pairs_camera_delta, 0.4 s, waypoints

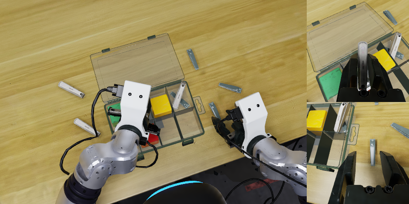R 150 32 891, -43 -45 78, 89 -38 27, 34. L -23 -7 871, 18 -58 80, 97 23 -6, 14. Camera 918, 0 -28 -96

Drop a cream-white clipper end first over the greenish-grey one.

R: position x=+12 y=+2 z=+4 rotation rx=+0.0 ry=+0.3 rz=+1.5 grip=+1 | L: position x=-1 y=+1 z=+11 rotation rx=+0.0 ry=+0.9 rz=+1.3 grip=-14
